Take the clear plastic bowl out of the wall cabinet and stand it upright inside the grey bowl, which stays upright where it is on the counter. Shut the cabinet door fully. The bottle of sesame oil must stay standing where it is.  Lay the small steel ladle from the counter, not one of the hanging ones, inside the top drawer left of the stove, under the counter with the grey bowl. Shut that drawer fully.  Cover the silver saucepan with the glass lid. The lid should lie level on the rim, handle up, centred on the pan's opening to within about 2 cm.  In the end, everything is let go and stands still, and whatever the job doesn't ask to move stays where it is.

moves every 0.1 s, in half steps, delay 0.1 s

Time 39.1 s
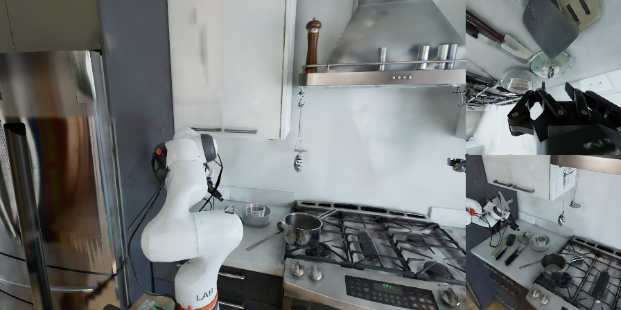C513 R482648596553578534445500584056e460549466

R493496504
R493490502
R492488500
R492488498
R492488498
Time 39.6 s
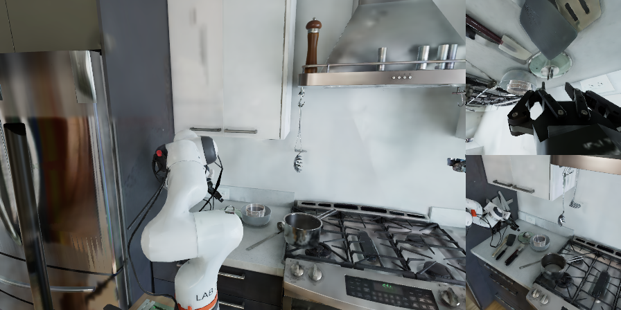C513 R482649597553578534446500584056e460550467

R493488496
R495490496
R499492496
R502494494
R502494494
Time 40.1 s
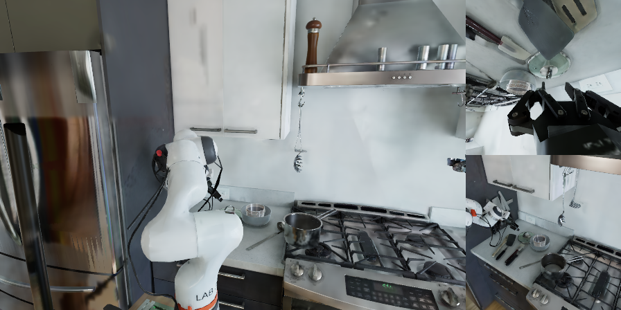C513 R481648597553578534446500584056e460550466

R502496494
R500498494
R500500494
R500502494
R500502494
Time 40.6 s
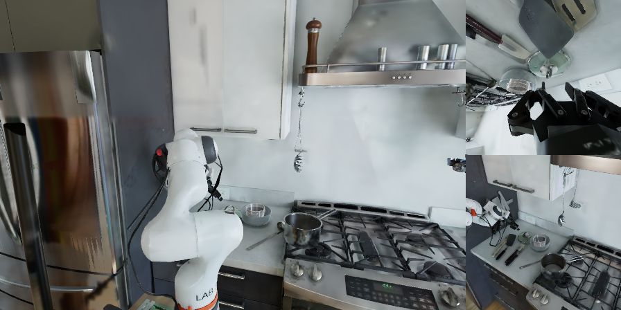C513 R481647597553578534446500584056e460550466

R501502496
R501500498
hold
hold
hold
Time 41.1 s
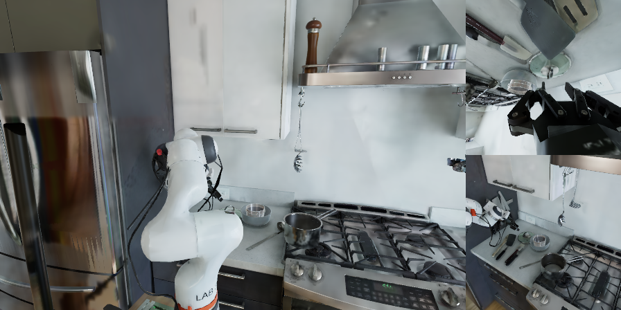C513 R482648596553578534446500584056e461550467

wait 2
R519518514
R538536526
R549546533
R557562548
R556568560
R544564563
R535564560506498502500
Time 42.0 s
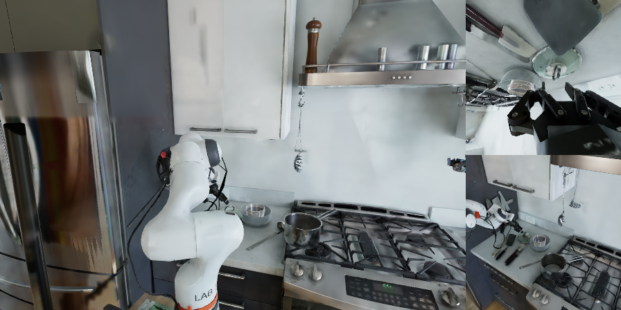C513 R493655598554578532447503585056e464555469

R524560555505498504500
R515554550505496504500
R508544546505496504500
R506538543505496504500
R503534538505498504500
